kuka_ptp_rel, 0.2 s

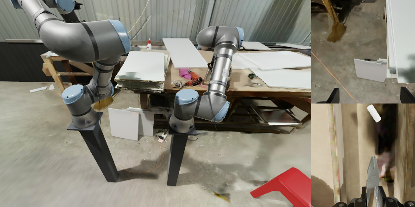R joints -109 -140 -61 -69 90 5, 705 -690 900, 0 0 -100, -41 -91 0, 20. L joints -43 -52 -111 -86 71 41, 364 369 1289, 47 2 -88, 3 -100 -1, 87. Camera -571 -171 1483, 78 4 -62, 5 -100 0

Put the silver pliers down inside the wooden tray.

R: PTP_REL {A1 0.00, A2 -0.67, A3 -0.61, A4 1.29, A5 0.00, A6 0.00}
R: GRIP(0.1)
